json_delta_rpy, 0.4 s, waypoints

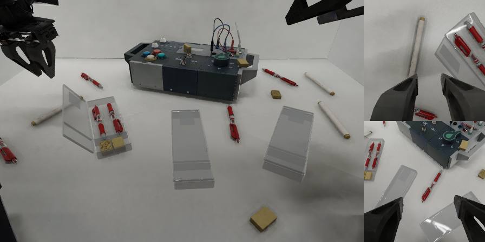R 211 -163 255, 60 41 -69, 49 -87 -9, 68. L 343 313 126, 16 -7 -98, -32 -95 2, 28. Camera -104 13 312, 81 0 -59, -1 -100 0

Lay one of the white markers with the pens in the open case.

{"right": {"position": {"x": 0.2, "y": 0.1, "z": 0.2}, "rotation": {"roll": 0.1, "pitch": -0.1, "yaw": 0.0}}, "left": {"position": {"x": 15.4, "y": 17.8, "z": -40.4}, "rotation": {"roll": -0.1, "pitch": -1.6, "yaw": -7.7}, "grip": 0.40}}
